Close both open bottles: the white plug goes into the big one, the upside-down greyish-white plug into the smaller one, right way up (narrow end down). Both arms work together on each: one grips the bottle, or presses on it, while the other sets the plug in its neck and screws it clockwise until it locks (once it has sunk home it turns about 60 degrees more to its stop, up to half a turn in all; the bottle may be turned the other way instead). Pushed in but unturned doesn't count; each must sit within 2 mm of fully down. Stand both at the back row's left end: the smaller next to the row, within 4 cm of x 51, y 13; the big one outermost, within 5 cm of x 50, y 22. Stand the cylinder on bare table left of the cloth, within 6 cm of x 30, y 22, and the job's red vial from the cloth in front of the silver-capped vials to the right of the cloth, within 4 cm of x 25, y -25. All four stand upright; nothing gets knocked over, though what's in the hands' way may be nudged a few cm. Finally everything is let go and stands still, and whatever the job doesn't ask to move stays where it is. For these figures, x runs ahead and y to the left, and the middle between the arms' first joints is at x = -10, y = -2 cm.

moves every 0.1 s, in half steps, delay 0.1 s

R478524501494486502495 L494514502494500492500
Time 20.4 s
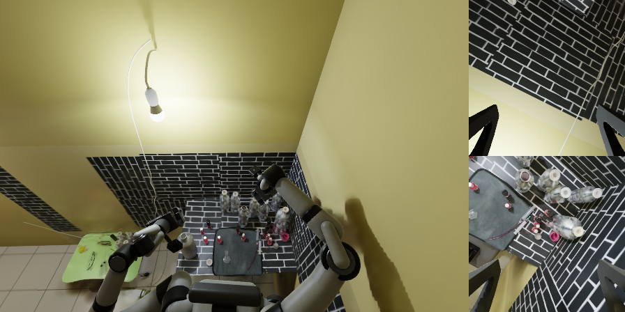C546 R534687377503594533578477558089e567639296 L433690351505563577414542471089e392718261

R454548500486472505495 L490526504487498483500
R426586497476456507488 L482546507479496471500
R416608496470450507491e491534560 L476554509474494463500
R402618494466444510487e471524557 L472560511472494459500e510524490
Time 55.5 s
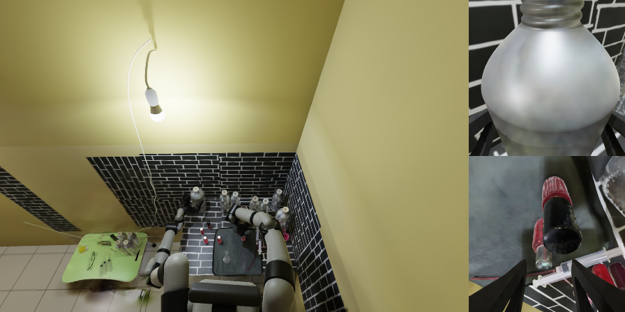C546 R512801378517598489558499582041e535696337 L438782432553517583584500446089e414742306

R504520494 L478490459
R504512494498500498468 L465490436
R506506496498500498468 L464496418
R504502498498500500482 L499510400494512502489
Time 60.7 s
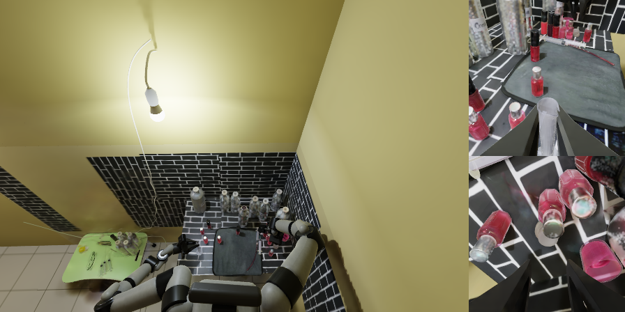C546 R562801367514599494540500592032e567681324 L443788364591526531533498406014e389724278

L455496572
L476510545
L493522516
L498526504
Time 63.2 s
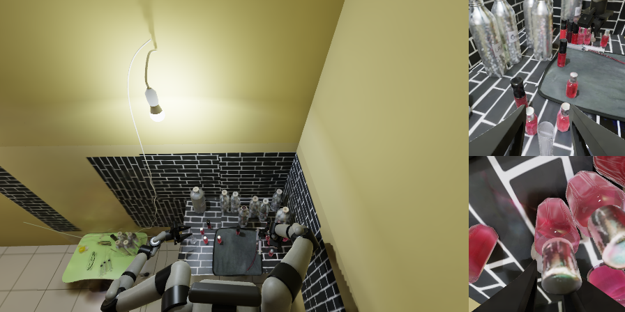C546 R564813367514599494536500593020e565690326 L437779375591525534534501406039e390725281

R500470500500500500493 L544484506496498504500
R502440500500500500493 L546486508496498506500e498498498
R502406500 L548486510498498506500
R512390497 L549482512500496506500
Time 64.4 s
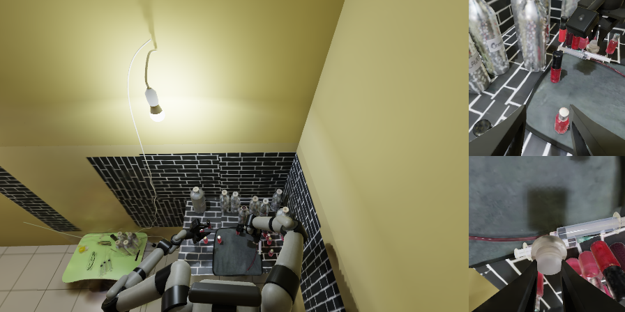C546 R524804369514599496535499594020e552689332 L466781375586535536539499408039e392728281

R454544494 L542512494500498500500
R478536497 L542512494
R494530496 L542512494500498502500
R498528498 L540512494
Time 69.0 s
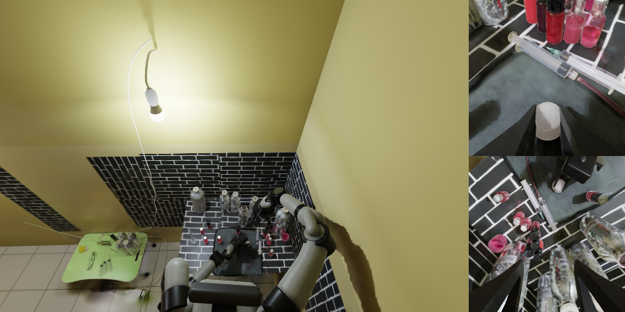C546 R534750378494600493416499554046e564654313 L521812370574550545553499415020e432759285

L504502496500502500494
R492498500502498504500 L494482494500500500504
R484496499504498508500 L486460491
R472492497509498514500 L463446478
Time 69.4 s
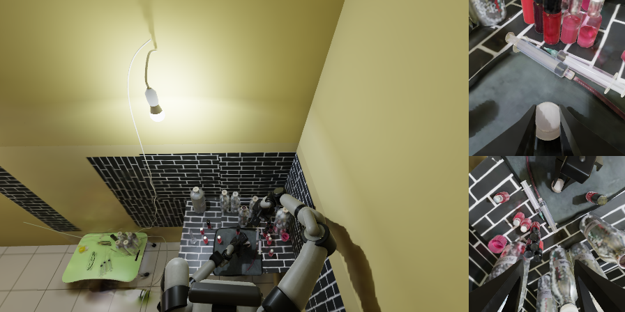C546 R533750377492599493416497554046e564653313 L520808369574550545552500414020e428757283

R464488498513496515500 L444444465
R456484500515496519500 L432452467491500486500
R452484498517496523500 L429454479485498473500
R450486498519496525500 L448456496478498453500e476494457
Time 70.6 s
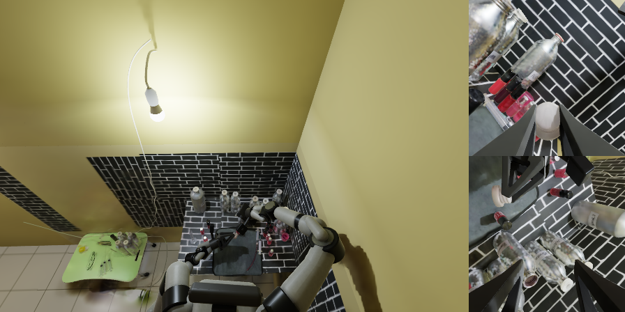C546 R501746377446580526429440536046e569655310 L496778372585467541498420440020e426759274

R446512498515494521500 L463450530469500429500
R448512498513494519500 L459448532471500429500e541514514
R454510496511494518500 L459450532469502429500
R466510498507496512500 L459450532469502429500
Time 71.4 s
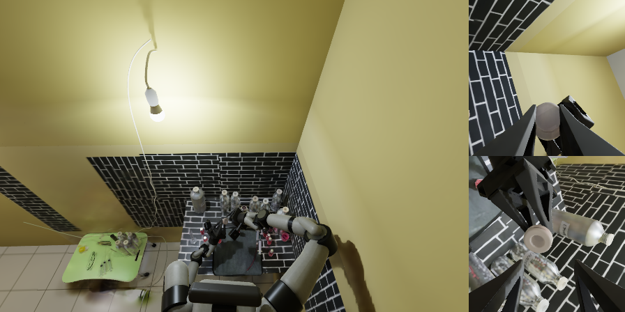C546 R490751377435570531436428529046e568661316 L481759383535429561428438470020e438763277

R490502506 L490494504489502482500
R492500506 L494500500494500492500
R494498506
R496496504
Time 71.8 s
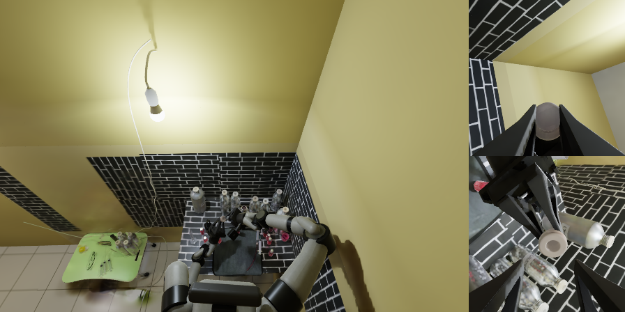C546 R490751377435570531436429529046e567662316 L480760384532430564425440472020e440763277

R496496506
R496496506
R496498504
hold
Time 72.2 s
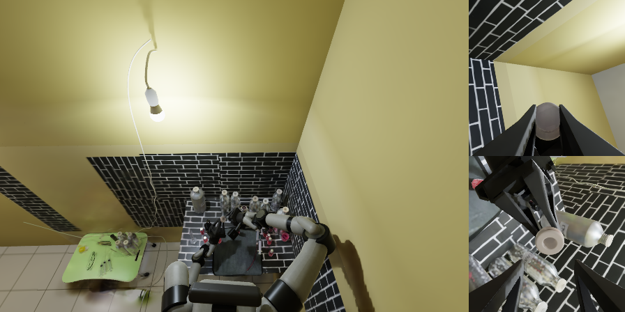C546 R489751378435569531437428529046e567662317 L480760384532430564424440473020e440763276

hold
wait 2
R486516505
R470530511
R466534510
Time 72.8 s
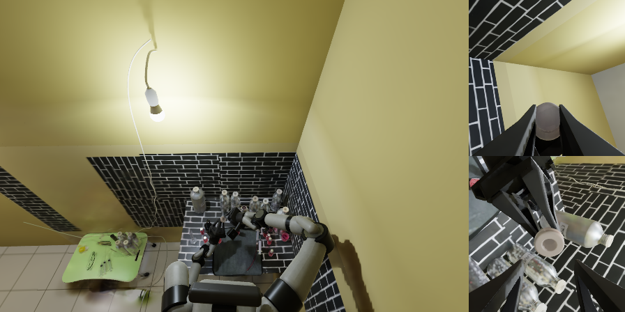C546 R487753379435569532437428529046e566664319 L480760383532430564424441473020e440763276

R472526505
R482520507
R484516509
R490508504500500500481
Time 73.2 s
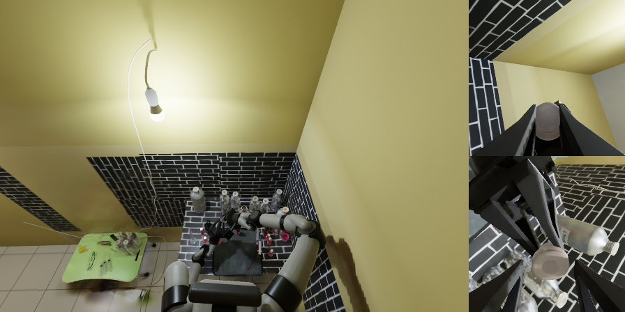C546 R483758381435569531437428528046e563668323 L480760383532430564424441473020e440763276

R498502502500500500481
R502500502502500500490
R502500502502500500494
R502500502500500500494
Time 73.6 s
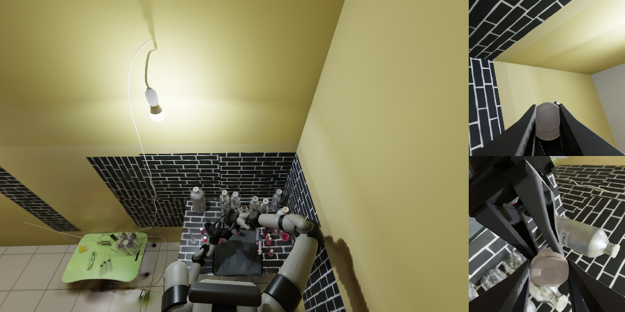C546 R482758381434569531437428528033e563669323 L480760383532430564424441473020e440763276

R502500502500500500495
R502500502500500500505
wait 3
L500500500500500500516
L500500500500500500516
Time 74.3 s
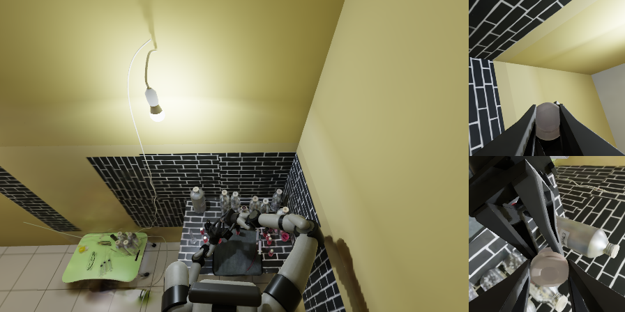C546 R482758381434569531437428528033e563669323 L480760383532430564424441473024e440763276

L500500500500500500511
R498500496
R498500496
R498500496
L497520488502500504507
L493542476502500508507
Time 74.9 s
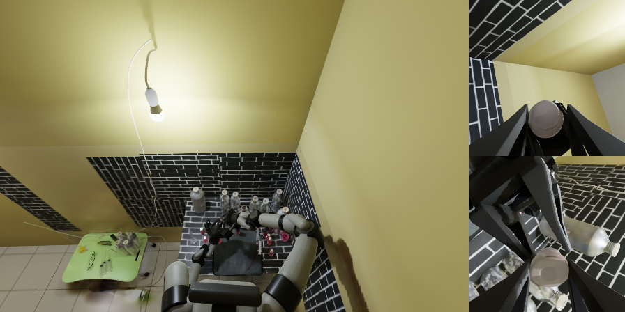C546 R483758381435569531437428528033e563668323 L481759383532429563424441472037e439763276

R512480493500496498500 L507546482512496540516
R526460489502494494500 L522540493519490571513
R528460495505472478500 L530524505526486583520
R524474503508452464500 L539516510528488583514
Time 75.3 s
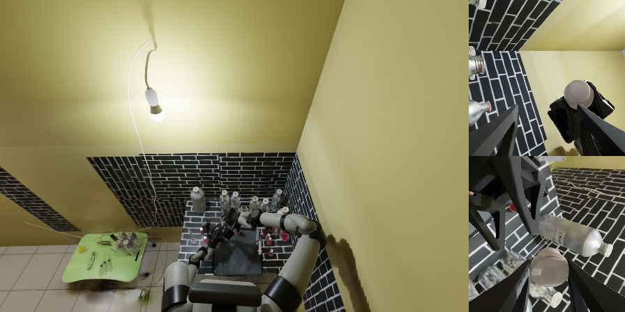C546 R485753379435572525431431521033e562664322 L485767380556440557454420461059e435762274

R515480511510444459500 L539524512528490583520
R498476506510442461500 L535526512526490581514
R496478506510442459500 L535524518532490579514
R500480508510442459500 L535524526540490576508
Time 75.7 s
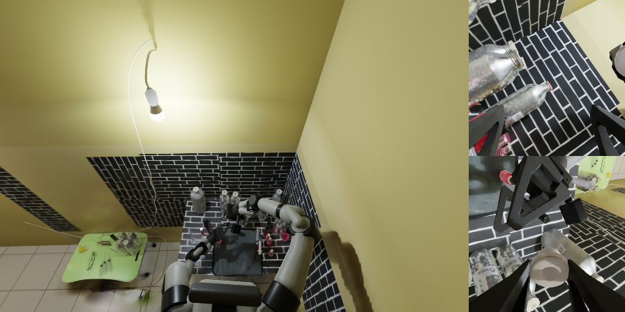C546 R487749380451587507414452484033e553659324 L493773382579469553507418443082e431761276

R498478508510442459500 L530526537545492574500
R496476506510442461500 L528526545549494570500
R494476504508442462500 L522528553551496570500
R496476506508442462500 L521536555551496570500
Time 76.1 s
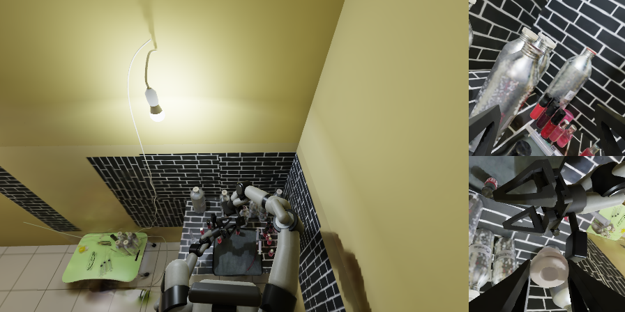C546 R489744382480598498421483441033e539658327 L500781391586499550547463420085e429759284

R494480504509452468500 L518524547545496558500
R494486502507460474500 L516516539536496546500
R498490502503474482500 L509510528523498531500
R496492502501484488500e503518514 L505508516515500519500
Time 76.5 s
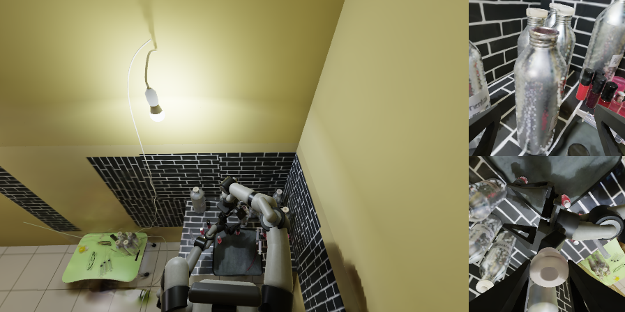C546 R488742383497600499436497423033e533659329 L503784397584513553554494416085e429758290

R500496500500494494500e511516512 L500504510508500510500e508502504
R502506498 L502502504e508504498
R512510497
R504502500 L496504500
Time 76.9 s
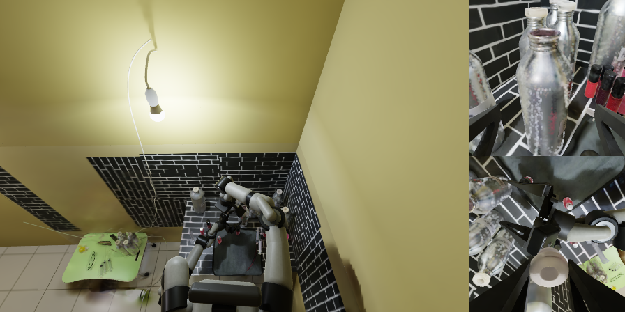C546 R487740383499600499439499421033e532660330 L504783399583513554554500416085e430757292

R504500500 L496504498
R504502500 L496504500
R504502502 L498504500
R504500502
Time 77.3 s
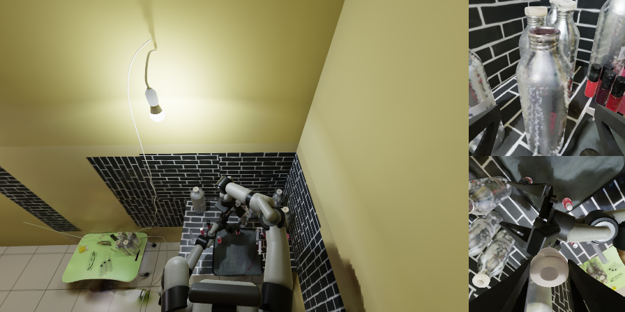C546 R488741383499600499439499421033e532660330 L504784399583514554554500416085e431757292

hold
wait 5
L521502515
L544506532
L556500537
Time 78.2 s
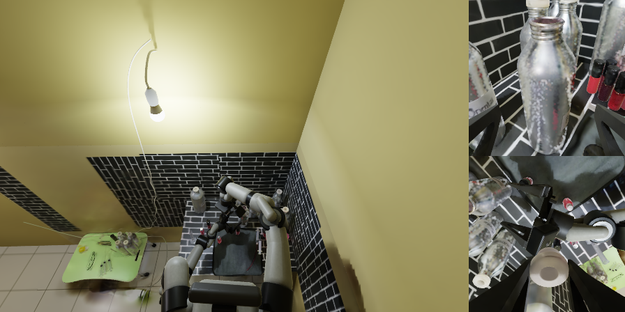C546 R488741383499600499439499421033e533660331 L505788401583516554555499416085e433757294

Re514510505 L558486533
Re516512507 L539492524
L529496517
R502504498 L518496507500498498464
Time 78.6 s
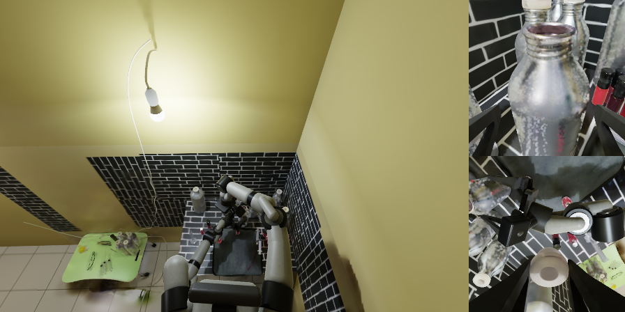C546 R488740383498600499438498422033e534661331 L513788406583515553554499416085e439757300

L510494504500498498464
L506494500500500498478
L506496500500500500486
L506496500500500500486
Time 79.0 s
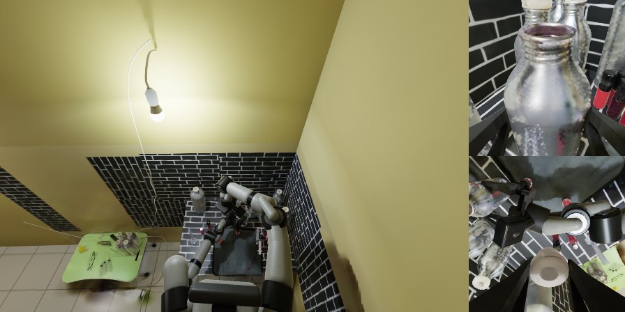C546 R488741382499600499438498421033e534662331 L514787407583514554555499416065e440757300

L506494500502500500486
L502476500
L500456500
L478440495502502498490
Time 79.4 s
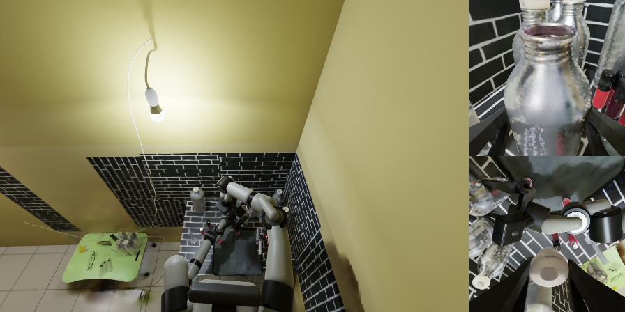C546 R488741382499600499438498421033e534662331 L514783406583515553554499416065e437757299

L457438488502504498490
L421466474500508500490
Re510508504 L390490465500510500490
R500508500e510514506 L399504439498512502490e435496435
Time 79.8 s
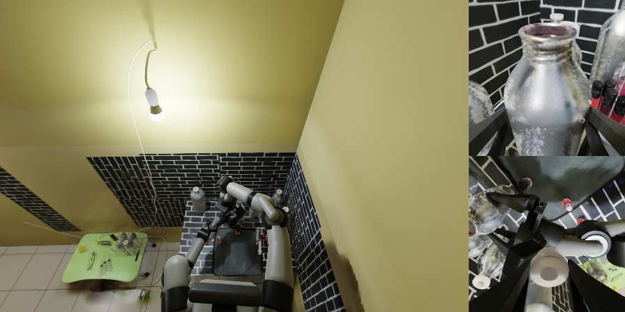C546 R487740383499600499438499421033e534662332 L500776402586514550550499414065e428756294

R502522500 L426498413500516502490e440494425
R502530500 L468490413500516498490
R502530500 L491494424500514498490
R496524500 L498490454502510498490
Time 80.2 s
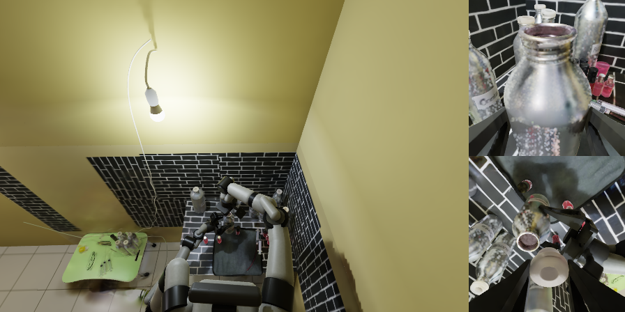C546 R488745382499600498438498422033e536665333 L490777386590516541542498409065e419754283

R496520500 L501486472504506498490
R496514500 L500488490
R496510500 L502486498
R494506500 L500488502
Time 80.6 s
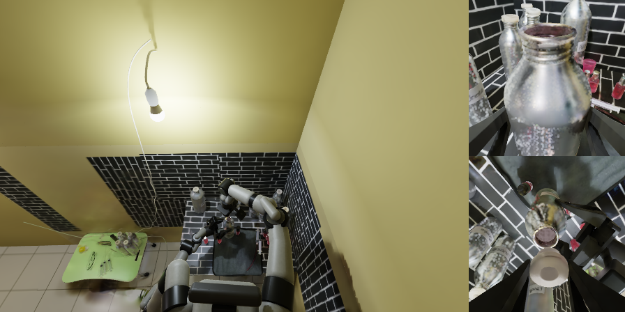C546 R489747382499600498438498422033e536666333 L491777383591515539540498408065e417754280

R494504500 L500488502
R496502500 L500488502
R496502500 L500486502
R496502500 L500490502
L498494502
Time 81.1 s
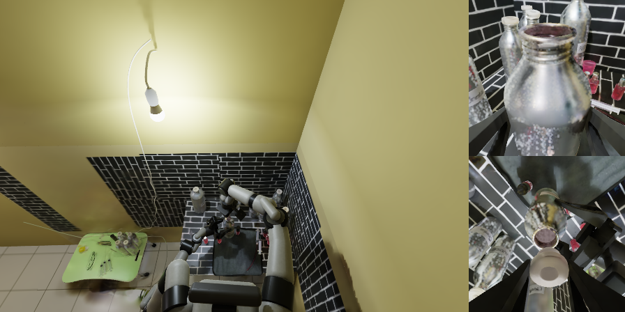C546 R489748383500600499438499421033e536667333 L491776383591514539540498408065e417754280

L498498500
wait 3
R506506500
R512512497
R510518496
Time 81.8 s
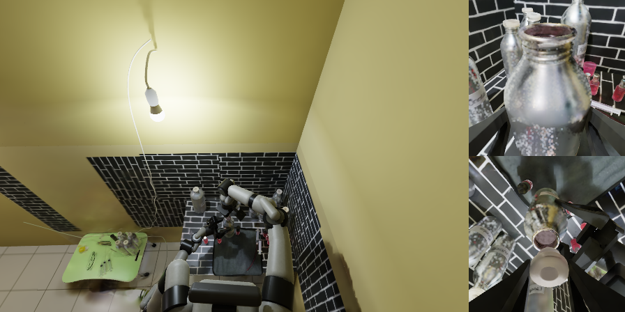C546 R489749383500600499438499421033e536667333 L491775383591514539540499408065e417754280

R506522498
R502520498
R502518498
R502514498
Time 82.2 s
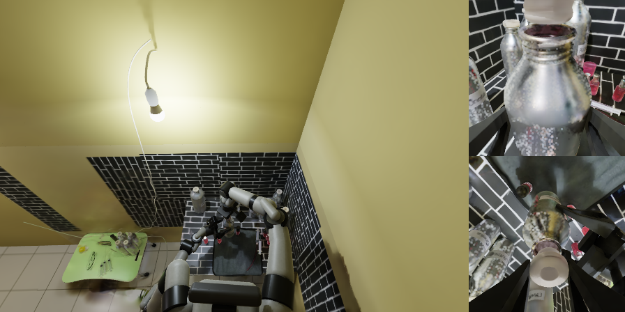C546 R489753382500600499438499421033e537669334 L491775383591514539540499408065e417754279

R502514500
R502512500
R502510500
R500506498
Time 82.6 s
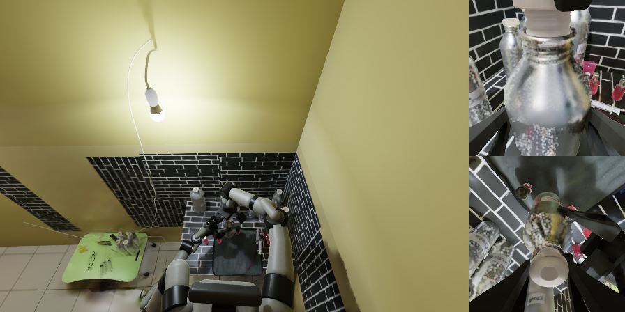C546 R490755382499600499438499422033e537670334 L490776383591514539540499408065e416754279

hold
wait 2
R500510498
R500520498
R500516498500514500500 L500498502500496500490
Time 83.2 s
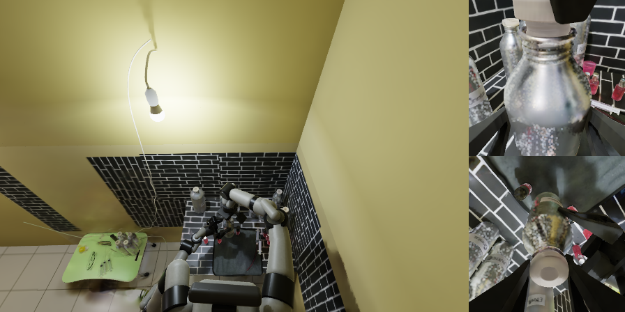C546 R490757382499600499438498422033e537670334 L490776383591514539540498408065e416754279

R500512500500528500500 L502494504500494500490
R504506500500548500500 L504490502502488500490
R502504500500560498500 L504488504504484500490
R502502500500564498500 L504486502504484498490
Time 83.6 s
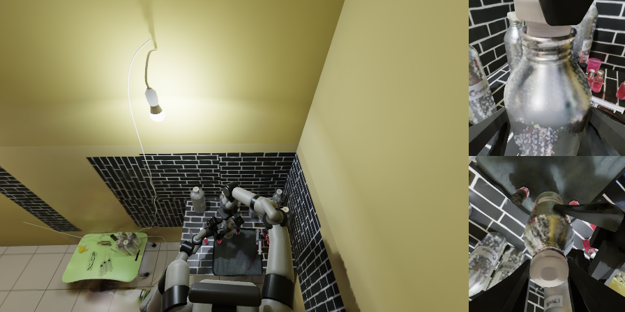C546 R489758382499600499417498445033e536668333 L490778383587516546547498412065e417754277

R502500502502562498500 L504484504504484498490
R502500502500564498500 L506484504504484498490
R502500500500564500500 L508484502504484498490
R504500498500564500500 L508486502502484498490
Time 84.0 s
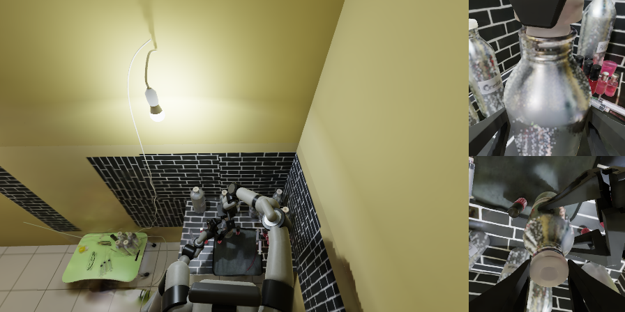C546 R488758383499600500401499488033e536664331 L489778384581517557557499418065e419756273

R506502496500564500500 L512486497502484496490
R506500498498564500500 L510486500502484496490
R506500496498562500500 L510488498502486498490
R504502496500562500500 L508490498502486498490
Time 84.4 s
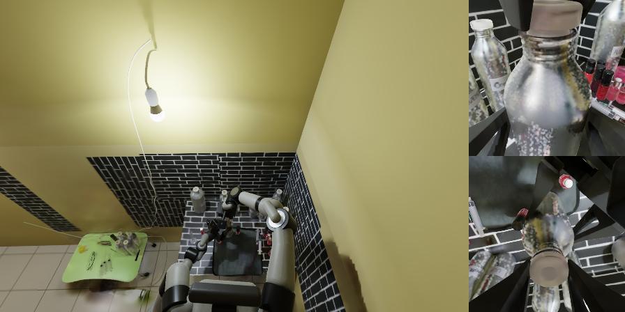C546 R488758383499600501408499539033e539660328 L489776384573516567568499426065e423757269

R504502496500564500500 L508494498502484498490
R504500498498564500500 L508494498500484498490
R506500498498564500500e492488494 L508494498500484498490
R502500498500564500500e488490497 L506494500502484500490
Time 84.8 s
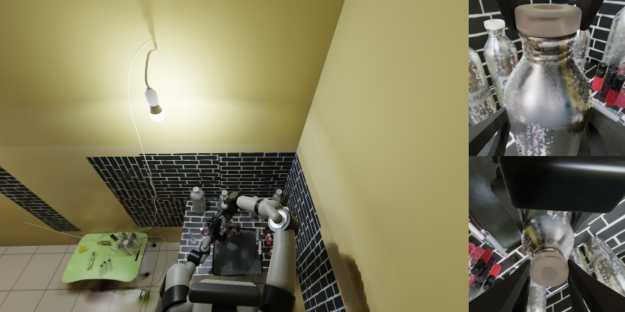C546 R489758383499600500432499573033e539658327 L489776384566516573574499433065e425758267

R504502500502564498500 L502494500502482500490e508502494
R500502498500562500500 L500496500500482500490e506502496
R502502500500562502500 L500496500500484500490
R502504500502564500500 L500498500500482500490
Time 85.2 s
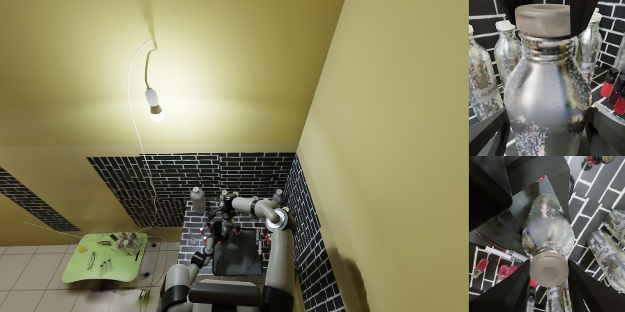C546 R489757384499600500472499596033e537658328 L490776384557515580581499442065e428759265

R502504500502564500500 L500498500500482500490
R500504500500564500500 L498498500500480500490
R500504500498564502500 L496498502500480500490
R500504500500560502500 L496500502500482500490e516504495
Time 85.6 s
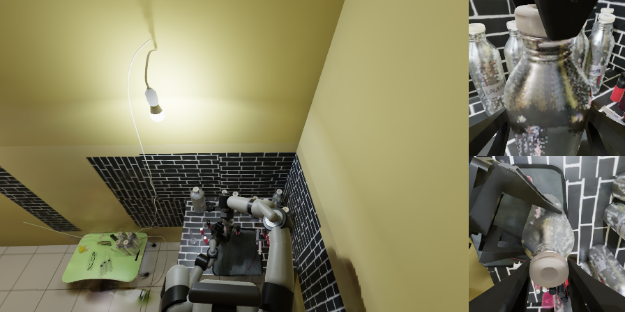C546 R489757384500600501518499598033e536662330 L490776384547515587588499452065e431760264

R502506500500554500500 L498500500500484500490e516504495
R504506500498544500500 L498500500500486500490
R504506500498536500500 L500502500500488500490
R504506500500520500500 L500502500500492502490
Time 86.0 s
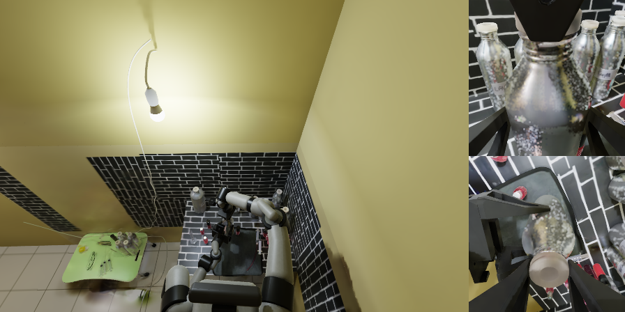C546 R489758384500600501549500587033e535667333 L490776384540515590591499459065e434761263

R502504500500506500500
R502502500
hold
hold
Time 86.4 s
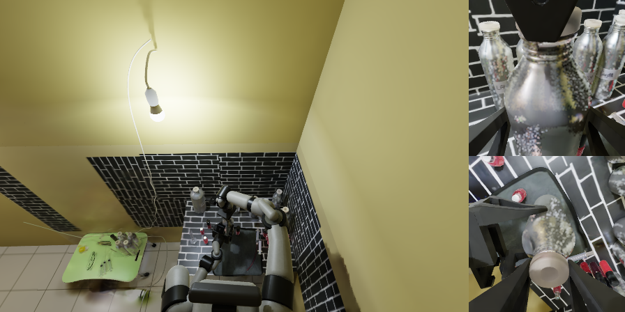C546 R489758384500600501551500586033e535669334 L489776384539515591592499461065e435761263

R504502500
hold
hold
hold
